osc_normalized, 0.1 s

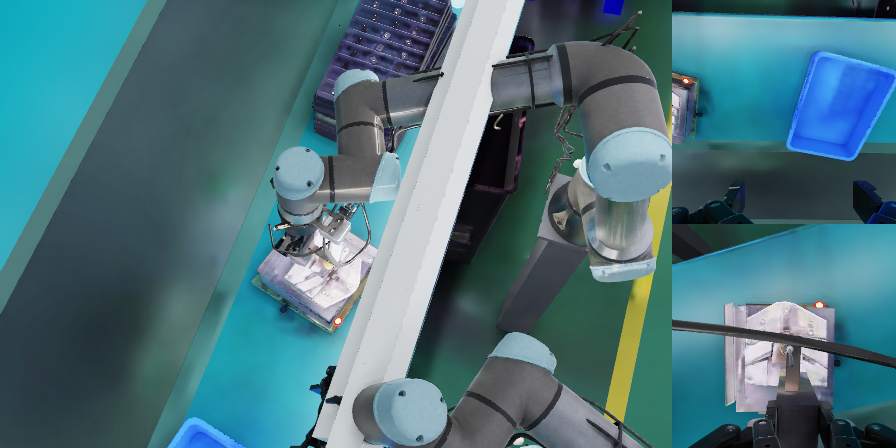R 514 27 239, 4 -6 -100, 26 97 -5, 36. L 378 369 420, 46 2 -89, -2 100 1, 88. Camera 261 574 1660, 13 -38 -92, -95 -33 0

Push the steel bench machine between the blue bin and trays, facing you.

[0.000, 0.003, -0.002, -0.005, -0.001, 0.003, 0.99, 0.000, 0.000, 0.000, 0.000, 0.000, 0.000, -1.00]
